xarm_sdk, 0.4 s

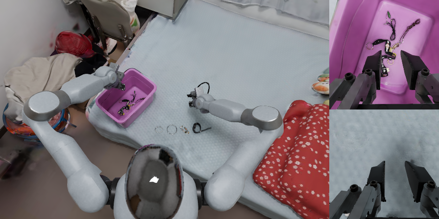R 587 -223 113, 41 8 -91, 23 -97 2, 28. L 620 238 237, 31 -10 -95, -30 -95 0, 28. Camera -29 -13 1337, 42 -2 -91, 1 -100 2
right.set_servo_cartesian([587.3, -222.9, 113.2, 178.7, -24.9, 13.8])
right.set_gripper_position(241)
left.set_servo_cartesian([620.3, 237.8, 237.4, 179.8, -19.0, -17.7])
left.set_gripper_position(242)

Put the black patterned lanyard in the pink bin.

finish()
